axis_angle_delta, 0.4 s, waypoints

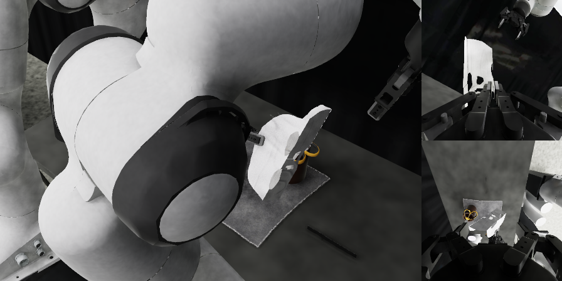R 400 -315 467, 0 31 -95, -100 0 0, 85. L 383 -85 259, -1 -98 18, -84 11 54, 5. Camera -252 -496 941, 56 48 -68, 65 -76 0

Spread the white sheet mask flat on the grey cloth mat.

right position: 0.0 0.0 0.0; rotation: 0.85 0.22 0.48 0.2
left position: -1.9 1.1 -1.0; rotation: 0.79 0.48 -0.38 18.9; gripper: 0.0
